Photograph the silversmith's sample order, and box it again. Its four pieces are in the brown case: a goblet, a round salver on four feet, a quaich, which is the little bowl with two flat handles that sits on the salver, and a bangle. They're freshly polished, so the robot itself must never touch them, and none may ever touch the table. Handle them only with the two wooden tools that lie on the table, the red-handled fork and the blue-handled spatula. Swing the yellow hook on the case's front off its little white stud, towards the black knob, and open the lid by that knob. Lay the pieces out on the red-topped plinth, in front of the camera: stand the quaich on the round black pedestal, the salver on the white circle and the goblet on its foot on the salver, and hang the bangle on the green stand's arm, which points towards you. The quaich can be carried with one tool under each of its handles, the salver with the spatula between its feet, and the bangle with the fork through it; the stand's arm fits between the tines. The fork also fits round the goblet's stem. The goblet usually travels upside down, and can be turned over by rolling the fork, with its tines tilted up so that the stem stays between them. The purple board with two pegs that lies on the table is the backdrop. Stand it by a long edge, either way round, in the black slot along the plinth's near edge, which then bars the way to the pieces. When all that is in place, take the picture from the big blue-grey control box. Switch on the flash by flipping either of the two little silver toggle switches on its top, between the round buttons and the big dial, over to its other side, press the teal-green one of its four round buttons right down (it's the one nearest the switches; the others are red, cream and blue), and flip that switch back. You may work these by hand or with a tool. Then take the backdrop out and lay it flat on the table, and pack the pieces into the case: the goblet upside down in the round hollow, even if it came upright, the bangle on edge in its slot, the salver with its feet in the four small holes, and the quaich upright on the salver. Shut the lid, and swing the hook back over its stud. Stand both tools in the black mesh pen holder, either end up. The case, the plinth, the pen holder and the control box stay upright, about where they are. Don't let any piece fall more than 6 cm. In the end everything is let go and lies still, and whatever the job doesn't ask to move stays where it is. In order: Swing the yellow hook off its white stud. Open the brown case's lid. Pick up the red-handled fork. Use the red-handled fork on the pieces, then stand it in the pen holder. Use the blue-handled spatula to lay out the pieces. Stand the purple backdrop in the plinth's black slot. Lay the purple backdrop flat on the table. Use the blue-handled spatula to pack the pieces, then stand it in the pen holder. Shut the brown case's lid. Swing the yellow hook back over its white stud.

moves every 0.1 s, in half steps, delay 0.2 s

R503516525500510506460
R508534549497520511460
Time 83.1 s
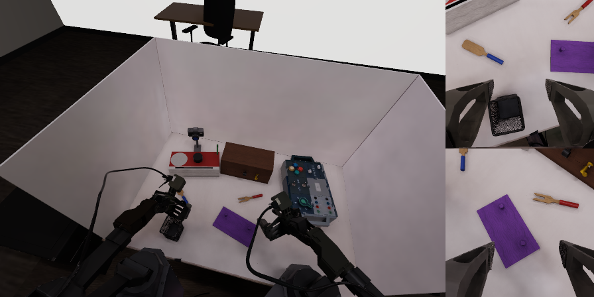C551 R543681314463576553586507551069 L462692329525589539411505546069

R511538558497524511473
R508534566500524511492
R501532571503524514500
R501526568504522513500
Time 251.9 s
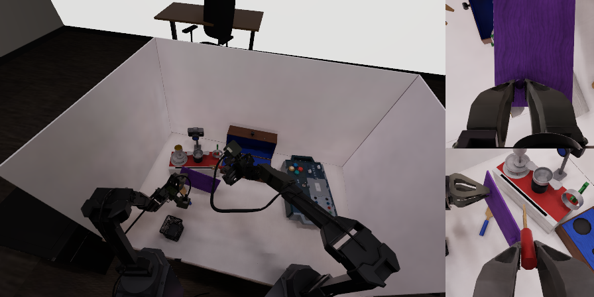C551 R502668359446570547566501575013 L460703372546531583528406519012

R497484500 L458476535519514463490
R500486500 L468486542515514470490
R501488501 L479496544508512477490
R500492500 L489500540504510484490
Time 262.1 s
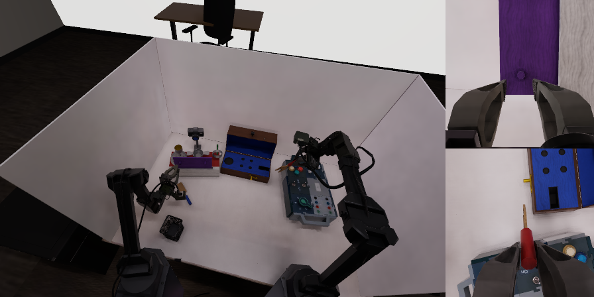C551 R583670368458590512528500596014 L447707385532498595499400498034

R584500506500482506490
R581500506500482506490
R575514509504484504490
R564526509506486503490
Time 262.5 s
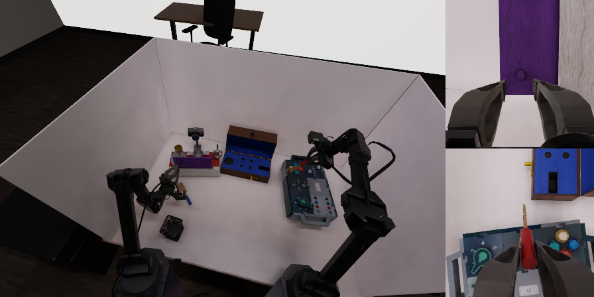C551 R598672370454589506517502599014 L447707385532498595499400498034

R551528511507488501490
R535520507506490503490
R517516500503494503490
R504518496
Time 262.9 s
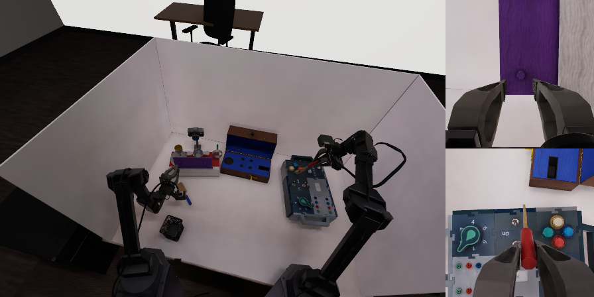C551 R607677371453588506510499600014 L447707385532498595499400498034

R499518496
R496520493497498503490
R497516492
R497514492
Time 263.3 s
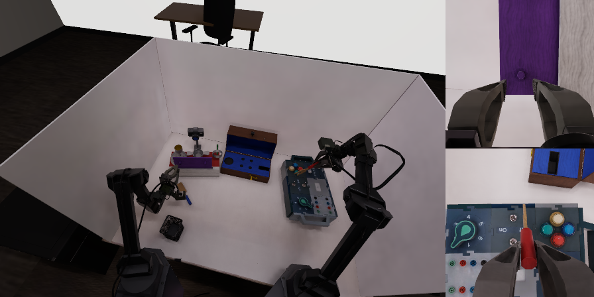C551 R608681372453588506509498600014 L447707385532498595499400498034

R496514493
R494516492499496501490
R497512492
R497506492
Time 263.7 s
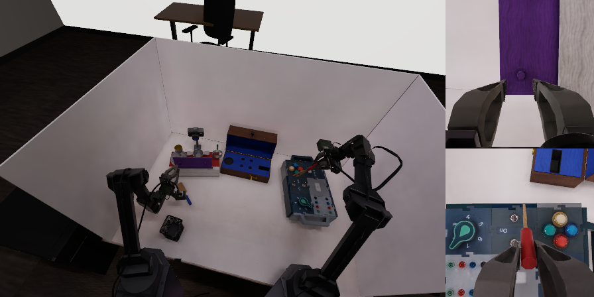C551 R608684371452588505508499600014 L447707385532498595499400498034

R497504492
R497500494
R497498494
R497498494
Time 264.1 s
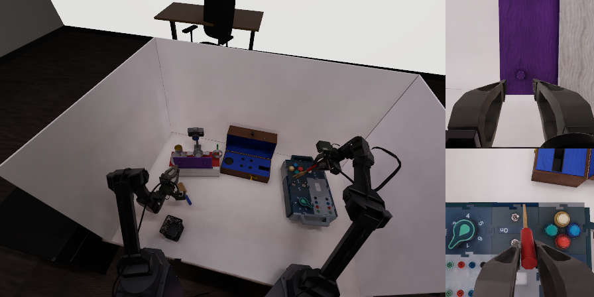C551 R608685371452588504507499600014 L447707385532498595499400498034

R497498494
R499496496
R500496497
R499496499
R500496500
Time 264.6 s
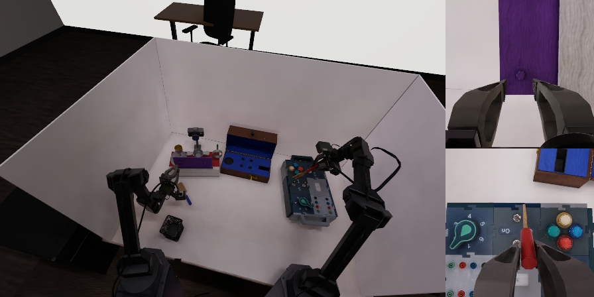C551 R607686370452588503507500600014 L447707385532498595499400498034

R500496500
R500494500
R501494501
R500496500
hold
R500496500
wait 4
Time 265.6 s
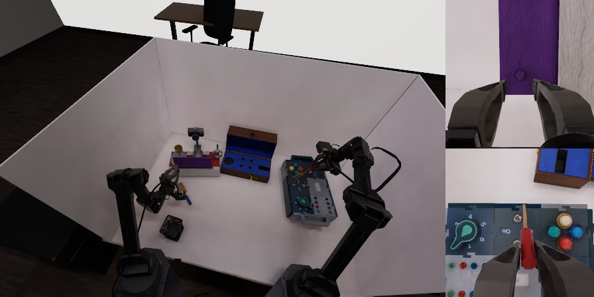C551 R607685370452588503506500600014 L447707385532498595499400498034

hold
R500510503
R501520504
R500524506501502501490
R500524503
R500524500
R500524497
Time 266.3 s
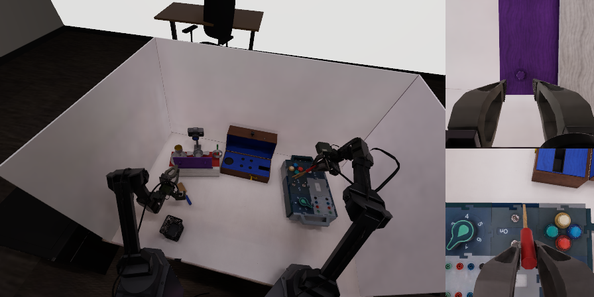C551 R607687371452588505507498600014 L447707385532498595499400498034

R499524496
R499526496496500501490
R500520497
R501516499
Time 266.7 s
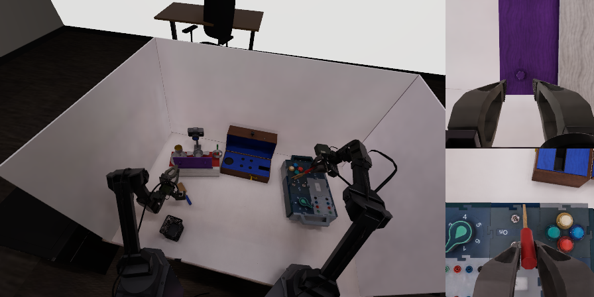C551 R607690371452587505507498600014 L447707385532498595499400498034

R501516499
R501514499
R501516499
R500514500
R501510499
R501504499
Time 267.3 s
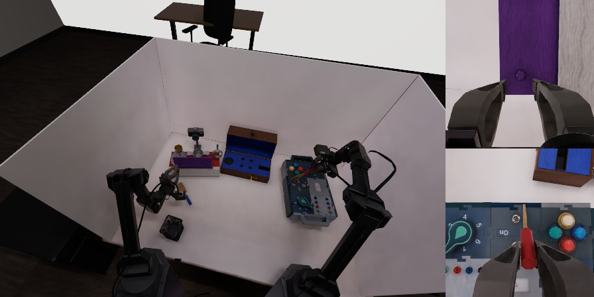C551 R607691371451587504507499600014 L447707385532498595499400498034

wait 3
R499496499
R499492499
R501492493501500499490
R501494487
R501496484
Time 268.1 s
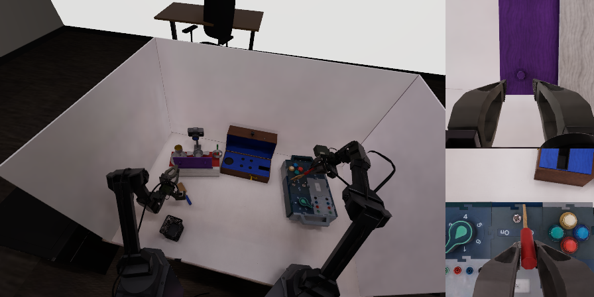C551 R607692370451587503507500600014 L447707385532498595499400498034

R500494483
R500496480
R501494487
R501490493
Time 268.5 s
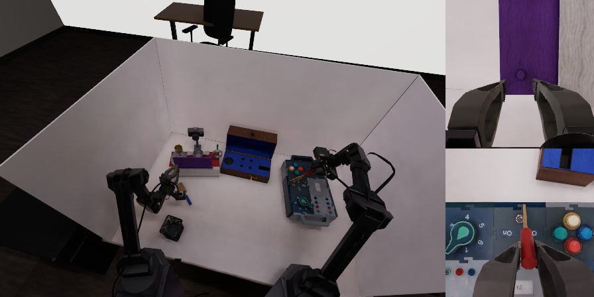C551 R606693368451587504507500600014 L447707385532498595499400498034

R503490494
R504488496
R504488496
R504490496
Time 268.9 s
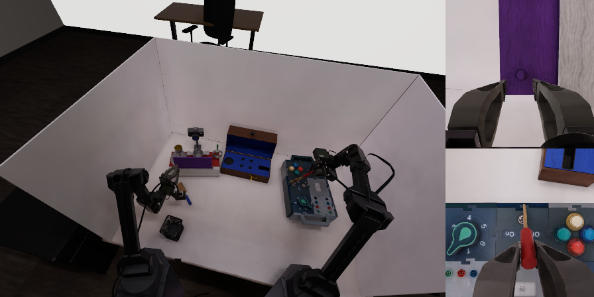C551 R606693368451587504507499600014 L447707385532498595499400498034

R504490496
R506492494
R504494496
R504496499
hold
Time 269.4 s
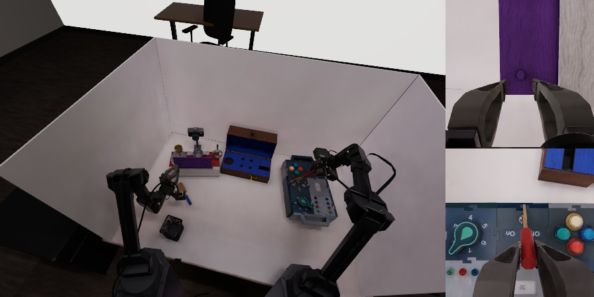C551 R606692367452587504507499600014 L447707385532498595499400498034

hold
R503474503497500500490
R501448504
R500454528496506490490
R497472555498512482490
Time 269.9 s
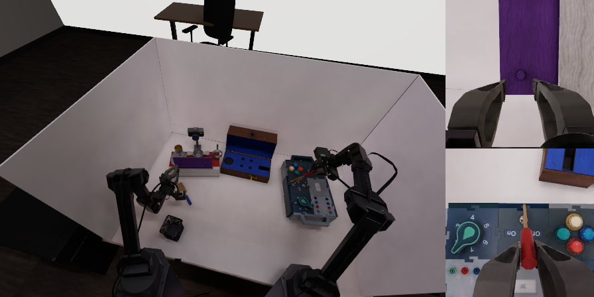C551 R606690367452587503506500600013 L447707385532498595499400498034

R487488574498516473490
R477500575495514473490
R477504561498508482490
R482508550498508484490
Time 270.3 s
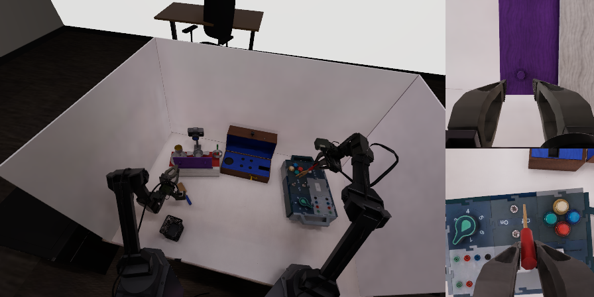C551 R609683375465594504518503598013 L447707385532498595499400498034

R488510547498508484490
R487510545500508486490
R481506543501506487490
R478508534500502492490
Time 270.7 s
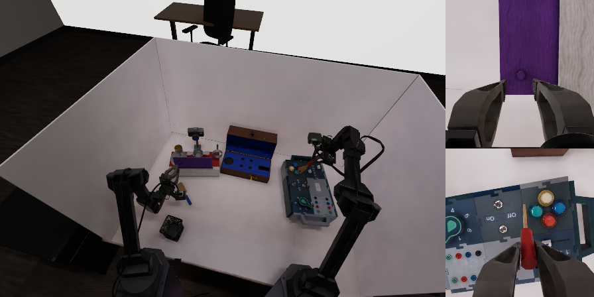C551 R609684380474597504524503597013 L447707385532498595499400498034

R481514526500500494490
R483520523501500496490
R486522520
R485524519504500499490
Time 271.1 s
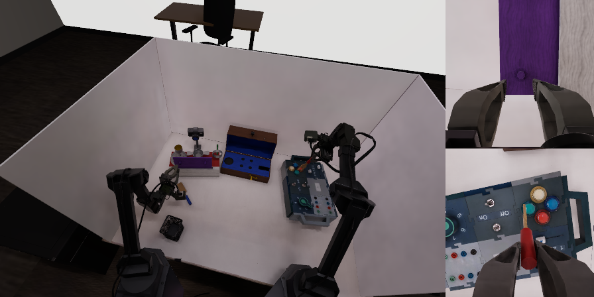C551 R610684383480598503528502596014 L447707385532498595499400498034

R482522516
R480518514
R479510513
R476510513
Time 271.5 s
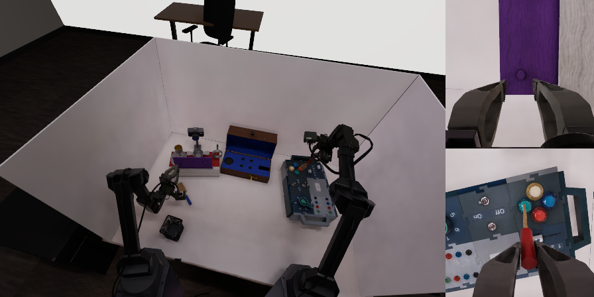C551 R611687384482598505529501596014 L447707385532498595499400498034

R479508513
R479508513
R480508512
R486508509
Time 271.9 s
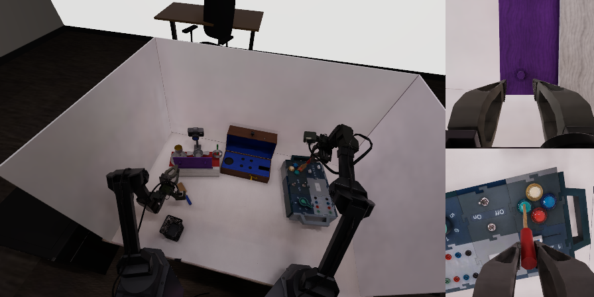C551 R610687384482598505529501596014 L447707385532498595499400498034

R493504504
R499502501
hold
hold
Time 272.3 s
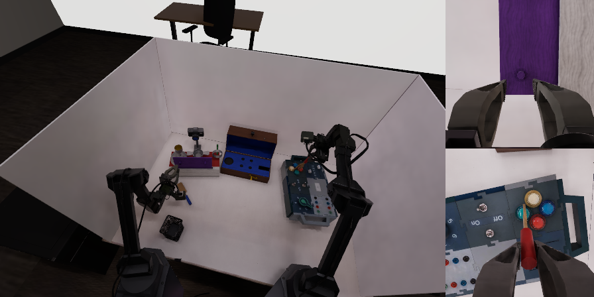C551 R608688386481598505528500596014 L447707385532498595499400498034

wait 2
R503502503
R500510503501500499490
R501514504
R499516501
